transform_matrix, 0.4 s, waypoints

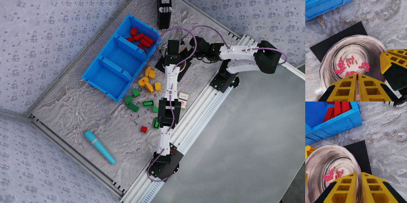R 274 -238 65, 67 18 -72, -7 -95 -30, 6. L 282 -159 97, 16 -36 -92, -38 -88 28, 3. Camera 87 285 1290, 11 -16 -98, -79 -61 1
right matrix: 0.736 -0.066 0.674 0.274 -0.253 -0.950 0.183 -0.238 0.628 -0.305 -0.716 0.065; gripper: 0.006
left matrix: 0.911 -0.379 0.160 0.282 -0.305 -0.883 -0.356 -0.159 0.276 0.276 -0.921 0.097; gripper: 0.003

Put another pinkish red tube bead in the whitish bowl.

right matrix: 0.736 -0.065 0.674 0.274 -0.252 -0.950 0.183 -0.238 0.629 -0.304 -0.716 0.065; gripper: 0.002
left matrix: 0.913 -0.379 0.151 0.284 -0.312 -0.888 -0.339 -0.162 0.263 0.262 -0.929 0.076; gripper: 0.000
